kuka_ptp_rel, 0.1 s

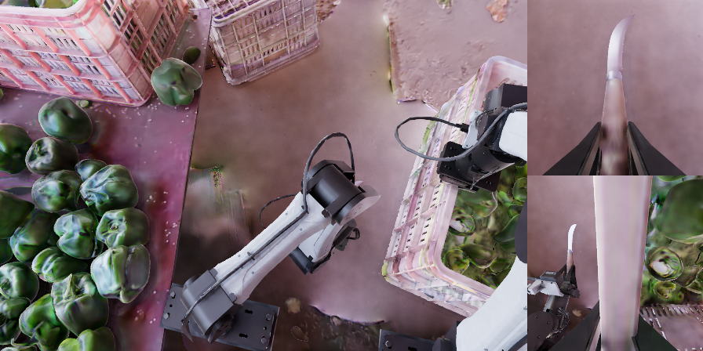R joints -5 114 63 -34 -9 6, 352 -196 327, 11 15 -98, -18 -97 -17, 16. L joints -38 177 55 70 -17 -17, 308 17 68, 65 -13 -75, -24 -97 -4, 23. Camera 2 2 1062, 37 22 -90, 21 -97 -15

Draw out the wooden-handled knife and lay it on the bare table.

R: PTP_REL {A1 0.83, A2 0.93, A3 -0.14, A4 1.04, A5 0.54, A6 0.75}
R: GRIP(0.0)
L: PTP_REL {A1 0.30, A2 -3.09, A3 -1.91, A4 -1.68, A5 -1.29, A6 -1.56}
L: GRIP(0.0)
